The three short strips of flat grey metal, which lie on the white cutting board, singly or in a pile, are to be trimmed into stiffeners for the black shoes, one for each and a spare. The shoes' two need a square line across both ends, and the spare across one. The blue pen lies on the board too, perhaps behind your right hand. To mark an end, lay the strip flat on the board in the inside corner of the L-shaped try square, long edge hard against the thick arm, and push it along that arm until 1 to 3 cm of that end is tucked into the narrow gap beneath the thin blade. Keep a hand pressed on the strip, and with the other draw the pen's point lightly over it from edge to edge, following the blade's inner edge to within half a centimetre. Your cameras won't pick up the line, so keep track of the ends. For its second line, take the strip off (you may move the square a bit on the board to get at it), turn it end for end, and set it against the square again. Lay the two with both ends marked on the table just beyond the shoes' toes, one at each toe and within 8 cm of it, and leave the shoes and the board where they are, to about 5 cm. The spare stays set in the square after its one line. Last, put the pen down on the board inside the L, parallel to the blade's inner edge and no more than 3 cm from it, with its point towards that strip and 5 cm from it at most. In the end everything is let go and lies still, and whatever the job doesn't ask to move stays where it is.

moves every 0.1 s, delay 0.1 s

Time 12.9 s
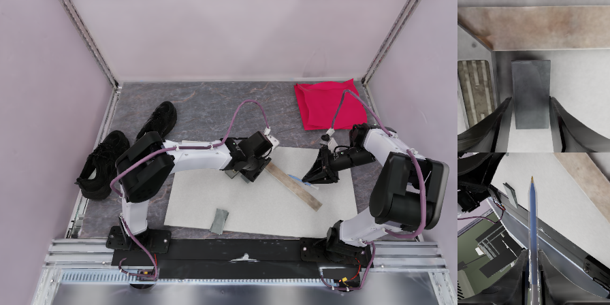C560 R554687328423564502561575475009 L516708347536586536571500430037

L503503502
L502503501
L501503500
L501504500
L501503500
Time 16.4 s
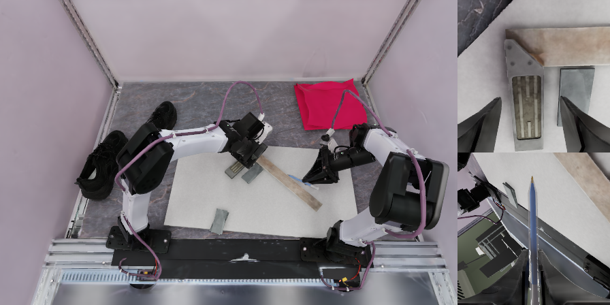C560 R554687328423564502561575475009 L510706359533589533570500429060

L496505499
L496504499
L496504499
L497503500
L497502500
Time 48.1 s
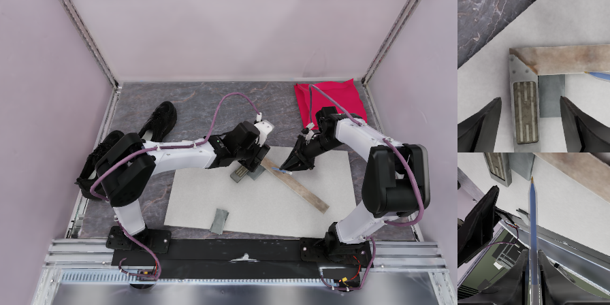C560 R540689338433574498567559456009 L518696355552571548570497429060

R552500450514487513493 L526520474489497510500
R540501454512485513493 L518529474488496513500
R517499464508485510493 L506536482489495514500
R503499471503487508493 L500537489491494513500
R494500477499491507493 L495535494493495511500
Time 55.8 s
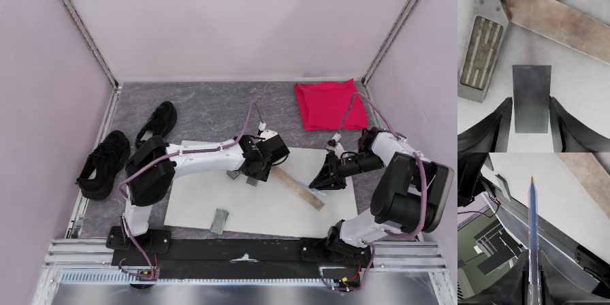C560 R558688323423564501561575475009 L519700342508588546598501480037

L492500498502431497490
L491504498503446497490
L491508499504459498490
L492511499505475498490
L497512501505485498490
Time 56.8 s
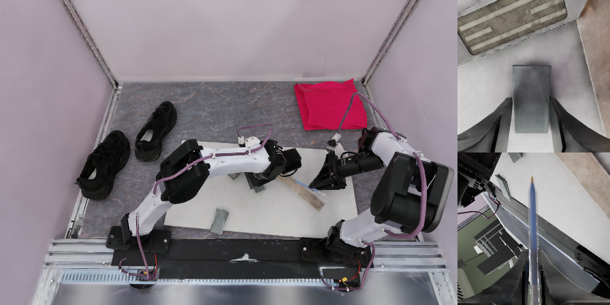C560 R558688323423564501561575475009 L517710340478588542590501544037

L501498502503498498490
L501498502503498498490
L500498502503498498490
L500498502503498499490
L499498502502498499490
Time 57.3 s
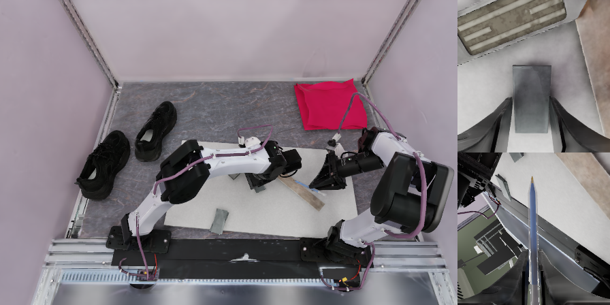C560 R558688323423564501561575475009 L517710340478587543590501544037

L500497501
L500497500
L500497500
L500497500
L501497499
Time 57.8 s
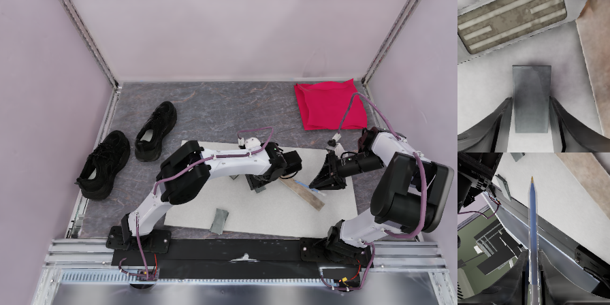C560 R558688324423564501561575475009 L517710340478587545589500545037

L501497499
L501497500
L501499500500500499524
L502500500500500499524
L502498500500500499521
L503495500
L502482500
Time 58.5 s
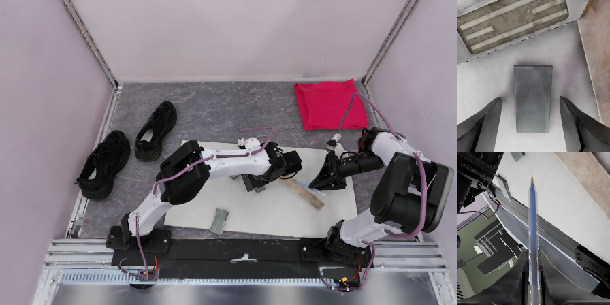C560 R558688324423564501561575475009 L517710340478587545589500545060

L501468500
L501461500
L503455500
L502463500500508498500
L501473499500515499500
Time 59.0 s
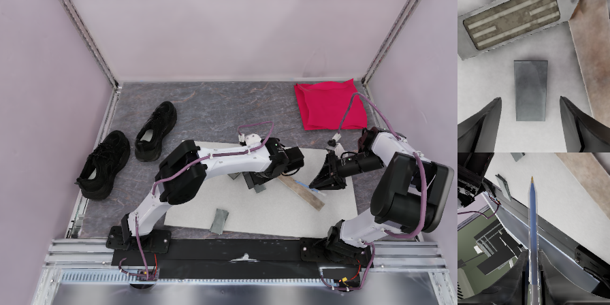C560 R558688324423564501561575475009 L518703341479587545589499545060

L501483499500533500500
L504490500501549501500
L509493501501562500500
L518491504502570498500
L523490507502574496500
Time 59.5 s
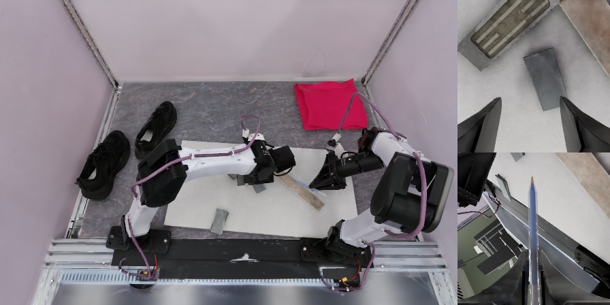C560 R558688324423564501561575475009 L514702338499588547600503497060

L525490508503576495500
L525490506504577495500
L525490504504578494500
L524489501504579494500
L522489499504579493500
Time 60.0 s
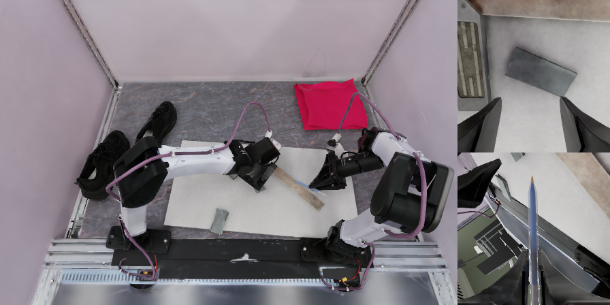C560 R558688324423564501561575475009 L516703339533590529565501424060

L519489497503580493500
L517490494503580493500
L516491493502580493500
L515494492501580494500
L510501490499580496500
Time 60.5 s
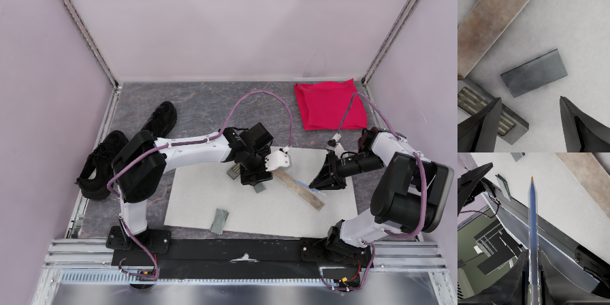C560 R558688324423564501561575475009 L519700339547588494484502401060

L504504487498580498500
L500505486497572498500
L497504485495564498500
L495509485494546498500
L497512487494530498500
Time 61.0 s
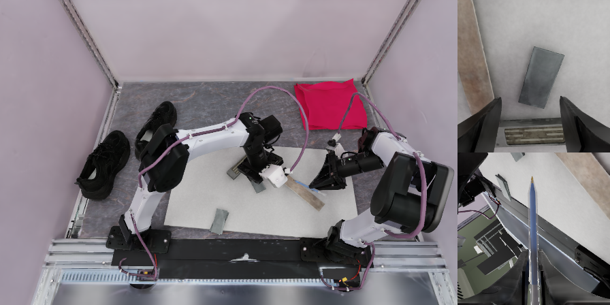C560 R558688324423564501561575475009 L521701339530590467422503437060

L497518489493517498500
L501522492494510498500
L502524493493506498500
L502526493493504498500
L504521494494503498500
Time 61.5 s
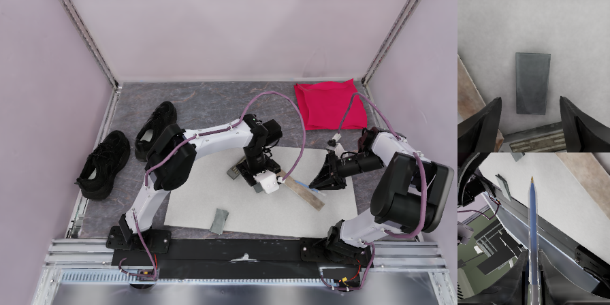C560 R558688324423564501561575475009 L519706337523590462412502453060

L505516495494503497500
L506512496495502497500
L505510495494502497500
L504510495494502498500
L503509494494502498500
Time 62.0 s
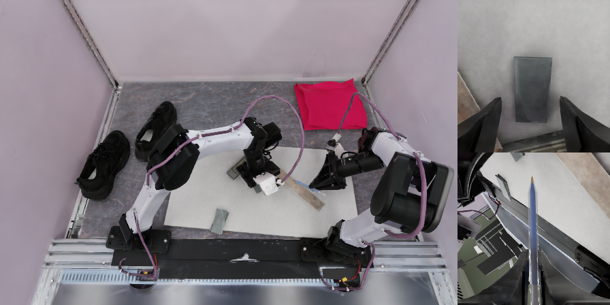C560 R558688324423564501561575475009 L519709337523589462412503453060

L503509494494502498500
L503509494494502498500
L502508495494502499500
L502504497496501499500
L502503497
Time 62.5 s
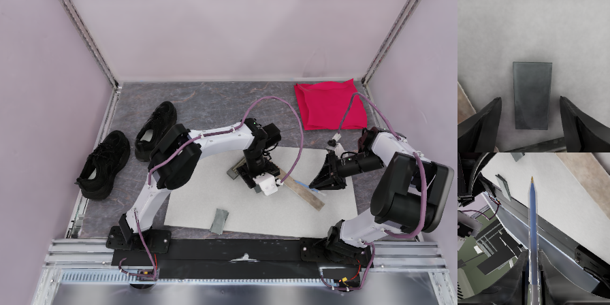C560 R558688324423564501561575475009 L520710337524588458411502454060

L502503497
L502503498
L501503498
L501502499
L501502499
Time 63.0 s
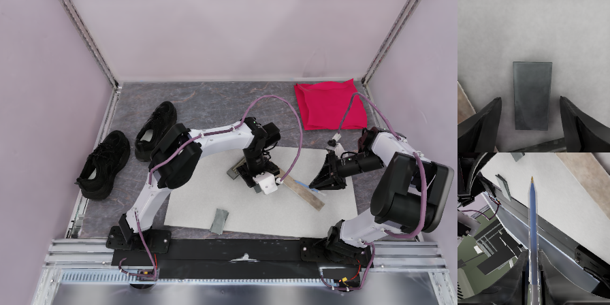C560 R559688324423564501561575475009 L520710337524587457411502454060

L501502499
L501502500
L500502500
L500502500
L500502500
L500502500
L500502500
L501502500
L500502500500500500462
L500502500500500500462
L502502501501500499473
L502502502501500499486
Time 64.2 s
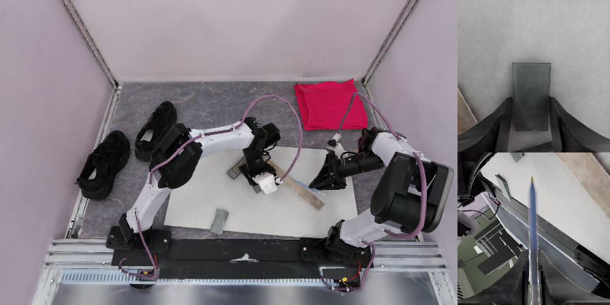C560 R559688324423564501561575475009 L519710336523587456411500454037

L501502502501500499486
L501502502501500499486
L501496501
L501489501
L501475501
L500460501
L501453502501497499490
L499450501501493499490
L497457502500478500490
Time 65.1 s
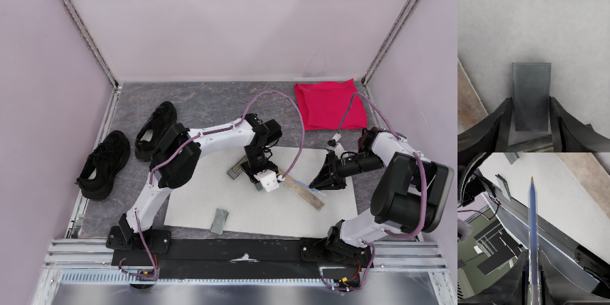C560 R559688324423564501561575475009 L521706337524587456411502454037

L496460503500464500490
L498458508501448498490
L502455513502437496490
L506456520504429495490
L509461525505425495490
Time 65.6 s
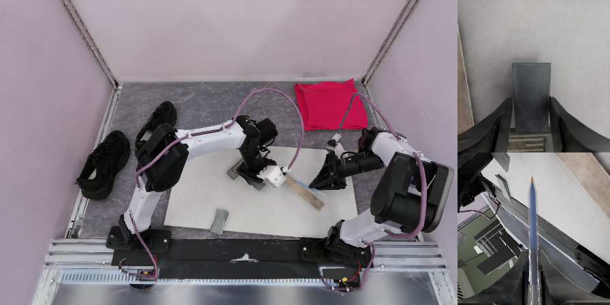C560 R559688324423564501561575475009 L518703336536587466438495422037

L508469528505422495490
L507475530505421495490
L507479529506421494490
L507479529507421494490
L507481528508429493490
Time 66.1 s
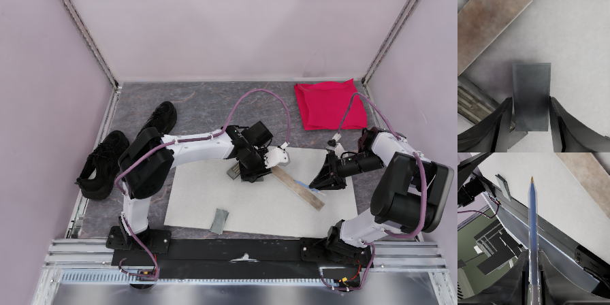C560 R559688324423564501561575475009 L516705341541591507525496403037

L506482527509437492490
L504488524509454492490
L502494519508468493490
L503493516507480494490
L504489514507486495490
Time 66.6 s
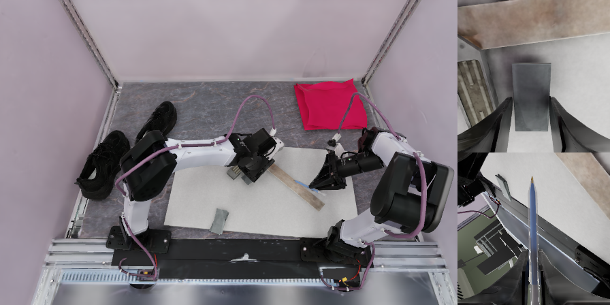C560 R559688324423564501561575475009 L517707344535590527565498424037

L505485513507490495490
L505483512507492495490
L504482511507493496490
L503483510507494496490
L503484509506495497490
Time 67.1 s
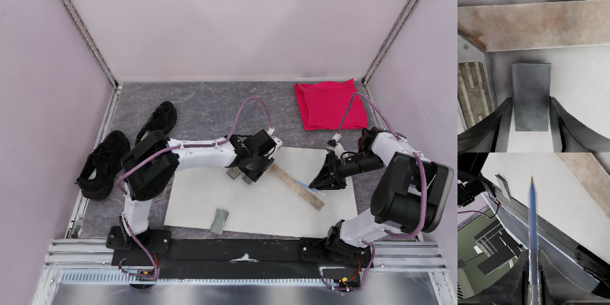C560 R559688324423564501561575475009 L517708346534589530570498429037

L503484507505496497490
L502485505504498497490
L502486504503499497490
L503487502502500497490
L502493501
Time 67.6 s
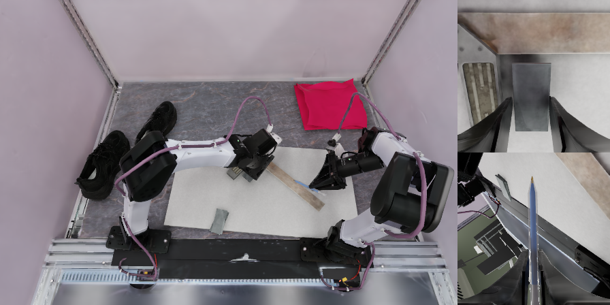C560 R559688324423564501561575475009 L518705348534587536573500432037

hold
L500502499
L500503499
L500503499
L500502499
L500502499
L500502499
L500502499
L500502499
L500502499
L500505499
L500508498
L500513498
L500519498
L500521498
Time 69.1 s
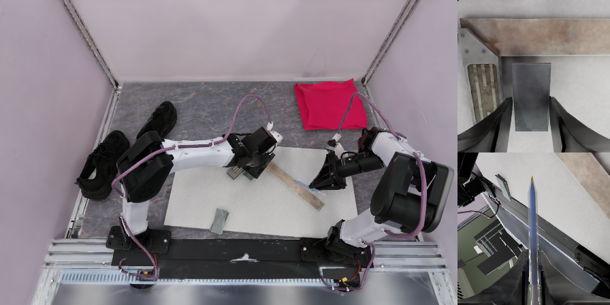C560 R559688324423564501561575475009 L518704348536586537573499432037

L499522498
L499520498
L498517498
L498515498
L498513498
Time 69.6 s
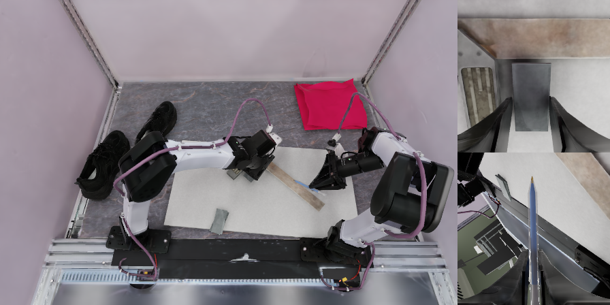C560 R559688324423564501561575475009 L519707348536585537573499432037

L498513497
L497512497
L498508498
L499503499
hold
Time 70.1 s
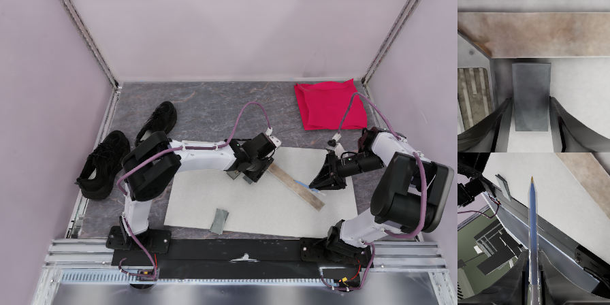C560 R559688324423564501561575475009 L518710347535587536573500431037

hold
hold
hold
L500500500500500500524
L500501500500500500524
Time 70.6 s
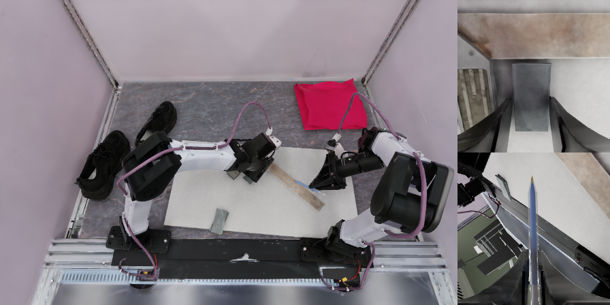C560 R559688324423564501561575475009 L518710347535586536573499431038

L500498500500500500521
L500495499
L500480498
L500466497
L501454497
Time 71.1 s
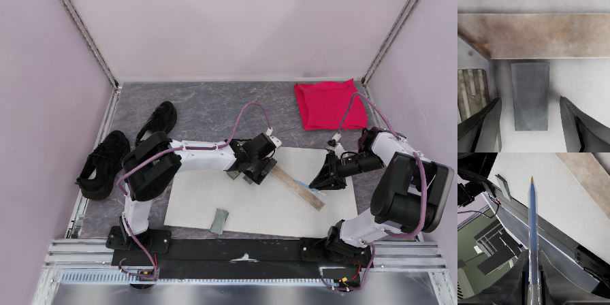C560 R559688324423564501561575475009 L518710346534587535573500431060

L504443499
L502448501
L497460503
L489476510499499501500
L483486518498499502500
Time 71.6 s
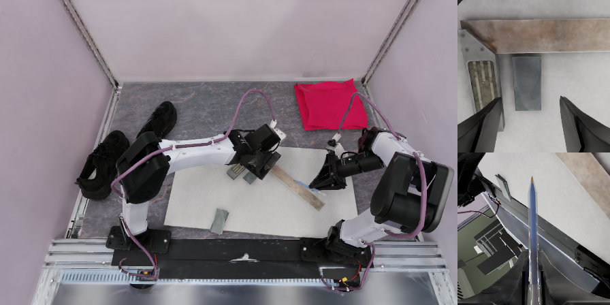C560 R559688324423564501561575475009 L519699346535587535572500431060

L480488527498500502500
L477491535498501503500
L480499531498502503500
L486507524498503503500
L492519512498504503500
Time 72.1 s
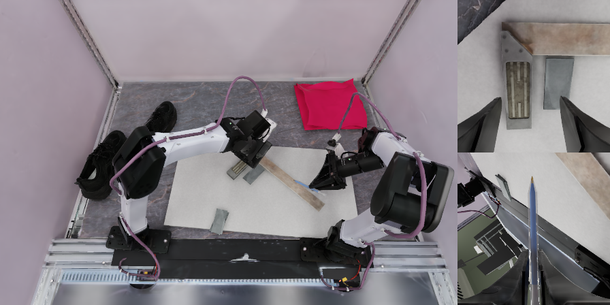C560 R559688324423564501561575475009 L512698356532588535574500433060

L497526507498504502500
L499524505499503501500
L498522504
L497517505
L497513505
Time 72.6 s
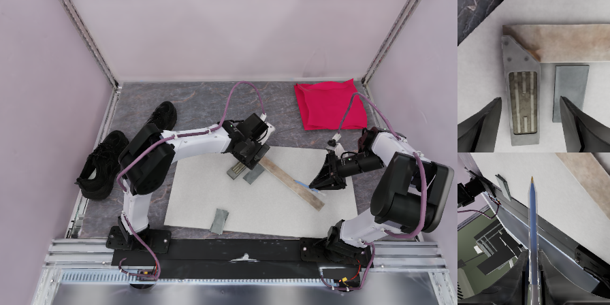C560 R559688324423564501561575475009 L512705357531589533573500431060

L497508505
L496506504
L496505504
L495505503
L494506503
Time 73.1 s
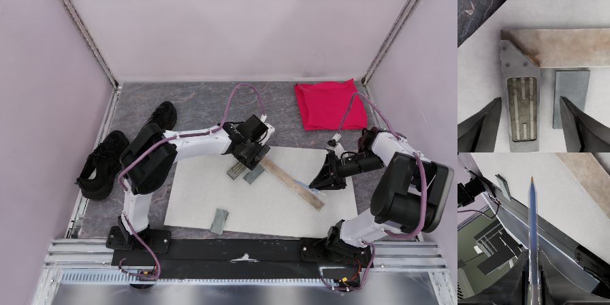C560 R559688324423564501561575475009 L512707358532589533572500431060

L494506503
L495505502
L496504501
L498502499
hold
hold
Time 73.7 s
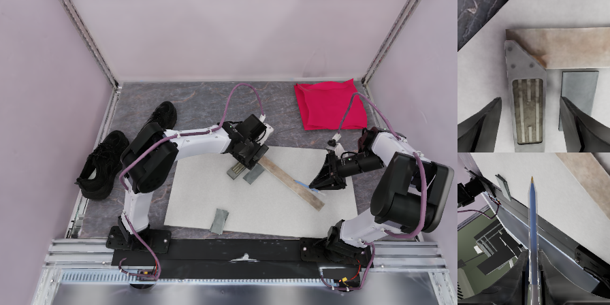C560 R559688324423564501561575475009 L511708358531589532572500430060

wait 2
L501499498
L503499496500501500500
L506499491500502500500
L509500487500504500500
L512499484500505500500
L514499481500506500500
L515499480500506500500
L515499480500506499500
L513498482500505499500
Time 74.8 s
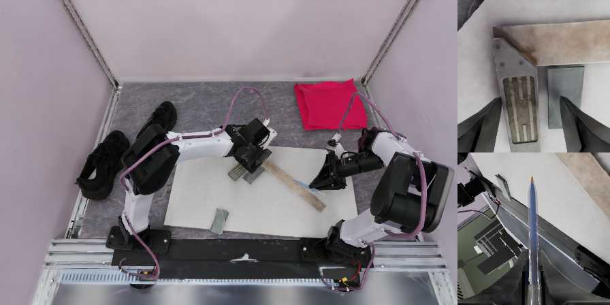C560 R559688324423564501561575475009 L514708354532589531568501427060

L512498484500504499500
L508488493501502497500
L505479499502500495500
L503467506504498492500
L501454512506497489500
L502452510506499489500
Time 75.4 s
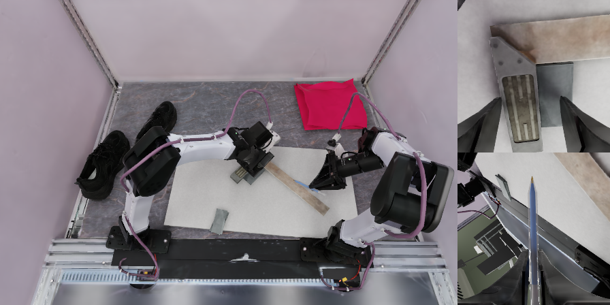C560 R559688324423564501561575475009 L515707352534589531567500426060

L502454510506500490500
L501469499503514495500
L500481489500527500500
L499486477499544504500
L497487470498557506500
